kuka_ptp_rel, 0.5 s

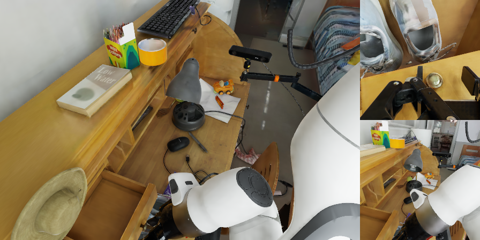R joints 42 20 2 -144 28 204 13, 481 355 193, 55 30 -78, -10 95 29, 56. Camera 341 440 776, 30 -61 -74, -90 -44 0

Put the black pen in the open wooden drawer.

PTP_REL {A1 -0.08, A2 -0.39, A3 0.21, A4 -0.46, A5 0.27, A6 0.11, A7 -0.16}
GRIP(55.8)
